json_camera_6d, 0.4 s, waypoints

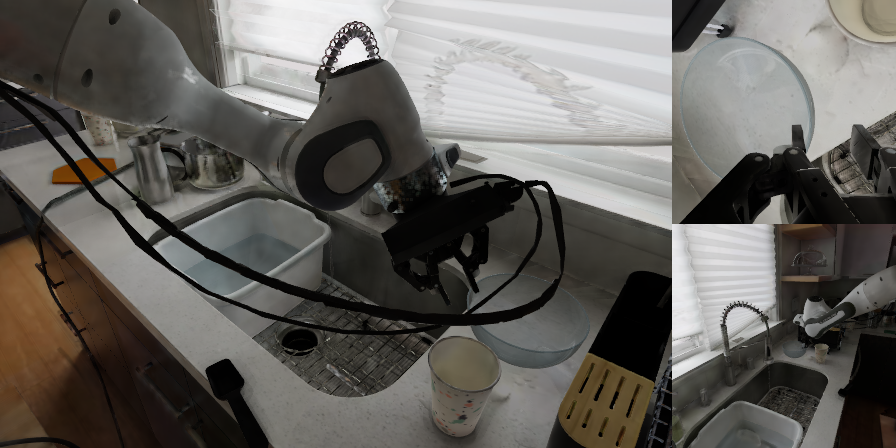R 177 95 631, 46 79 41, -89 44 15, 35. Camera 549, -2 -85 -52
{"arm": {"position": [0.177, 0.095, 0.631], "rotation": [0.065, 0.435, -0.898, -0.887, 0.438, 0.148], "gripper": 0.035}}

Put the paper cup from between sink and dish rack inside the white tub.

{"arm": {"position": [0.113, 0.126, 0.535], "rotation": [0.348, 0.465, -0.814, -0.882, 0.456, -0.117], "gripper": 0.035}}
